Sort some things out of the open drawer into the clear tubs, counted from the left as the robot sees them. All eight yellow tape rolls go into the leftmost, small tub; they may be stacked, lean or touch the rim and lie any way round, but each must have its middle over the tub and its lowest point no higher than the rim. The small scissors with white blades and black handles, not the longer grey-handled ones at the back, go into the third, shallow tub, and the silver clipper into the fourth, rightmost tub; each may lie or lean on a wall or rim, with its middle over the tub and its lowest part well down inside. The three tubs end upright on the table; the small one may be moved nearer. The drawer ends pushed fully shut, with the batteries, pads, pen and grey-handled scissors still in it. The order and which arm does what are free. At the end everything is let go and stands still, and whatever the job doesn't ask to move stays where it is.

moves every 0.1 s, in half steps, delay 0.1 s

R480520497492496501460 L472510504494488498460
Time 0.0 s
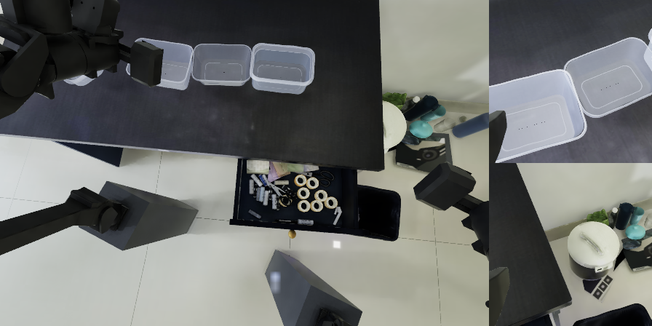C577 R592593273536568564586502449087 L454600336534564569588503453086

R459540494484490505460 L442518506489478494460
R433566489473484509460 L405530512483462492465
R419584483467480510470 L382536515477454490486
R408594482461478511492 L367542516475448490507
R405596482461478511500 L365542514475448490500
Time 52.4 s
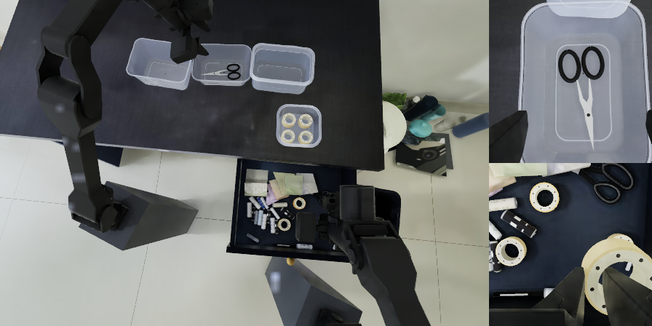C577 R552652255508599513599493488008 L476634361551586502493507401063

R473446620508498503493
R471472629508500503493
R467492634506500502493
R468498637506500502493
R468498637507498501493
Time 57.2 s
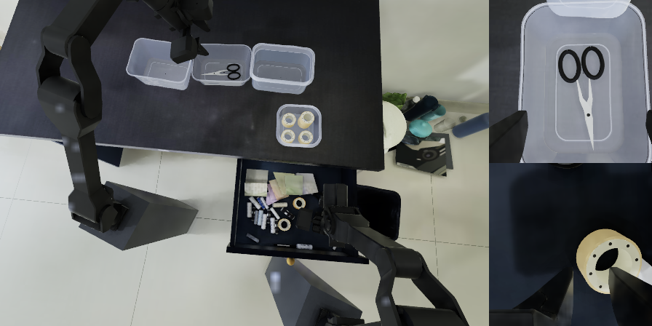C577 R565694250522597491593476471019 L476634361551586502493507401063

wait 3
R504510498
R507518498
R507520498
R506518499
R504516498
R503516500
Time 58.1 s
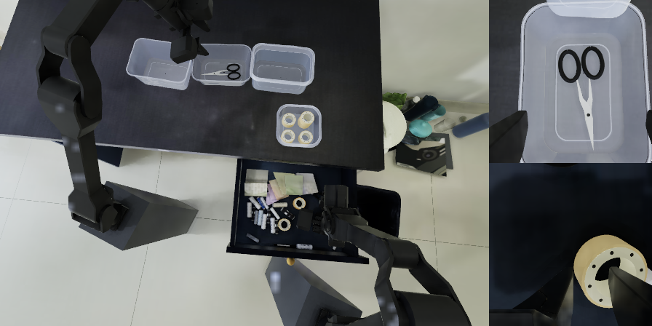C577 R566698250522597491593476471019 L476634361551586502493507401063

R503510500
hold
hold
hold
hold
R500500500500500500482
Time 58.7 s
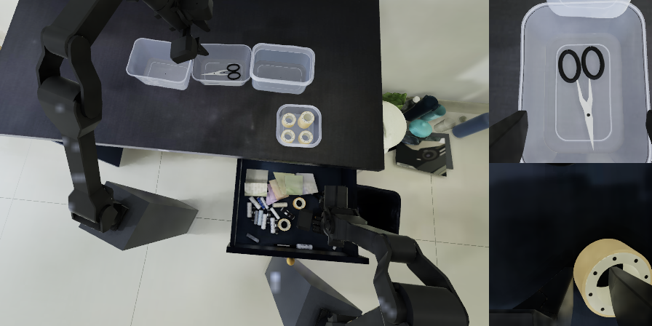C577 R566700250522597491593476471019 L476634361551586502493507401063

R499498502500500500482
R500500500500500500492
R500500500500500500493
R500500500500500500493
R494472501
R489442501
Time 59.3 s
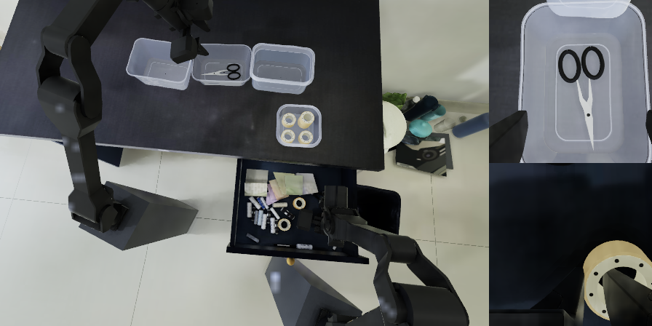C577 R566699250522597492593476471008 L476634361551586502493507401063

R489402507505496504493
R493376512508494506493
R495362519512492507493
R495360519512490507493
R491364531514490508493
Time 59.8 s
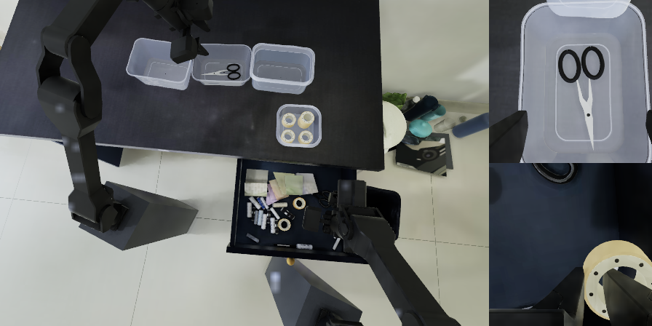C577 R564672253519598498595481474008 L476634361551586502493507401063

R484368543514490508493
R466390570515488507493
R452410592517488508493
R439448612515488509493
R433474620514492508493
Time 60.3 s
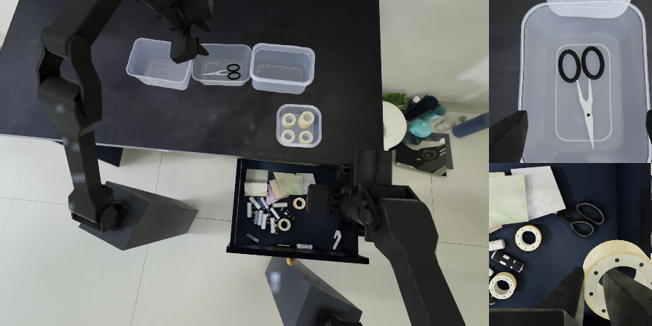C577 R558646267514598511598489481008 L476634361551586502493507401063

R429492622512492507493
R429496622512492507493
R438506619505492506493
R449514618501494506493
R475532594492498504493
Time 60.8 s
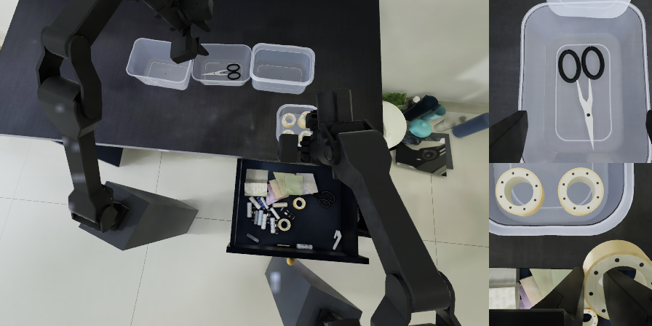C577 R541644300506598521599497488008 L476634361551586502493507401063

R495548572483498502493
R503548535486500502493
R501544511492500501493
R499524502
R499508502
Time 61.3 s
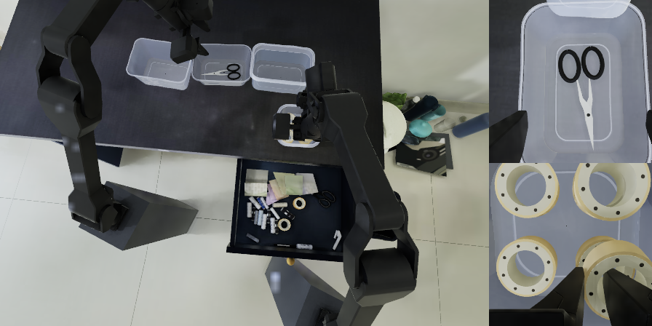C577 R539655312504599512599497489008 L476634361551586502493507401063

hold
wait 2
R500498500500500500514
R500500500500500500511
R500498500500500500510
hold
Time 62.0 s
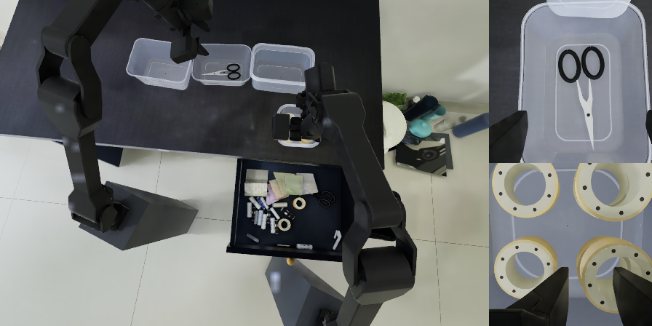C577 R539655312504599511599497489023 L476634361551586502493507401063

hold
hold
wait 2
R499472494507500501500
R501442488514500498500
R509436446511500499500
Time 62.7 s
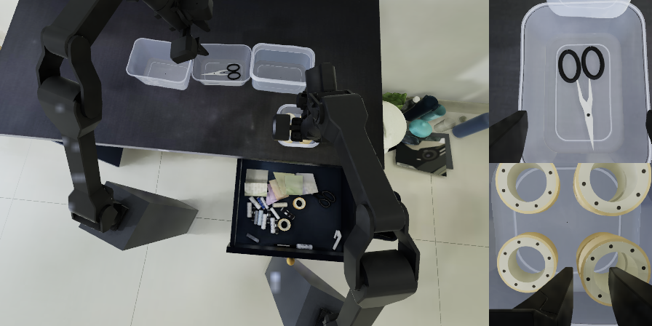C577 R539654311504599512599497489019 L476634361551586502493507401063

R518446405506500499500
R528478375497502500500
R532498368492502501500
R528536372487500500500
R525562380487500500500
